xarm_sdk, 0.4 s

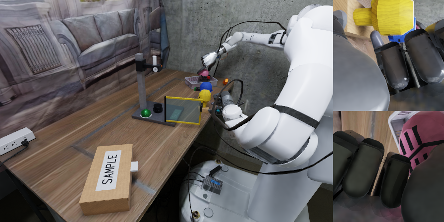R 534 -499 117, 55 -31 -78, -58 -81 -8, 75, tips -53 -119 236, -53 -213 236, -13 -140 136, 7 -140 130, 21 -146 122. L 308 -25 84, 90 -19 -40, -1 -90 43, 37, tips -62 147 220, -61 193 220, -25 149 130, -6 151 126, 10 156 118. Camera 98 807 546, 44 -74 -51, -86 -51 0
right.set_servo_cartesian([533.9, -498.8, 117.0, -174.1, -38.7, -39.4])
right.set_gripper_position(677)
right.move_thumb(-52.9, -118.9, 236.4)
right.move_index(-53.1, -213.1, 236.1)
right.move_middle(-13.4, -140.5, 136.2)
right.move_ring(6.8, -140.1, 130.3)
right.move_little(20.7, -146.3, 122.0)
left.set_servo_cartesian([307.7, -25.3, 83.8, 133.3, -54.2, 40.4])
left.set_gripper_position(327)
left.move_thumb(-62.0, 147.0, 219.8)
left.move_index(-61.3, 193.0, 220.1)
left.move_middle(-24.9, 149.2, 130.4)
left.move_ring(-5.7, 150.7, 125.6)
left.move_little(10.2, 156.2, 118.3)

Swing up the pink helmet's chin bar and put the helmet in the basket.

right.set_servo_cartesian([550.5, -522.9, 110.6, -175.3, -38.2, -43.0])
right.set_gripper_position(285)
right.move_thumb(-52.9, -118.7, 236.3)
right.move_index(-53.0, -212.8, 236.2)
left.set_servo_cartesian([307.4, -25.8, 84.1, 133.2, -54.2, 40.4])
left.set_gripper_position(358)
left.move_thumb(-61.9, 147.2, 219.8)
left.move_index(-61.2, 192.9, 220.1)
